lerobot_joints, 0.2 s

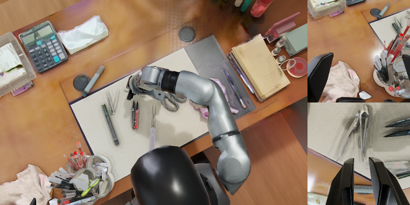R joints -99 -26 88 35 -90 -53 -4, 343 -13 37, 20 25 -95, -75 66 2, 16. L joints 54 65 96 -5 -50 46 -80, 147 357 254, 74 -36 -58, -42 -91 3, 82. Camera 107 15 944, 18 -8 -98, -42 -91 0
{"right_j1.pos": -98.9, "right_j2.pos": -25.8, "right_j3.pos": 88.1, "right_j4.pos": 35.2, "right_j5.pos": -89.9, "right_j6.pos": -52.6, "right_j7.pos": -3.8, "right_grip.pos": 20, "left_j1.pos": 53.9, "left_j2.pos": 64.7, "left_j3.pos": 95.9, "left_j4.pos": -5.1, "left_j5.pos": -50.2, "left_j6.pos": 45.9, "left_j7.pos": -80.0, "left_grip.pos": 100}

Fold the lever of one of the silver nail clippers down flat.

{"right_j1.pos": -98.9, "right_j2.pos": -26.4, "right_j3.pos": 87.9, "right_j4.pos": 34.8, "right_j5.pos": -89.8, "right_j6.pos": -52.4, "right_j7.pos": -3.6, "right_grip.pos": 19, "left_j1.pos": 53.9, "left_j2.pos": 64.7, "left_j3.pos": 95.9, "left_j4.pos": -5.1, "left_j5.pos": -50.2, "left_j6.pos": 45.9, "left_j7.pos": -80.0, "left_grip.pos": 100}
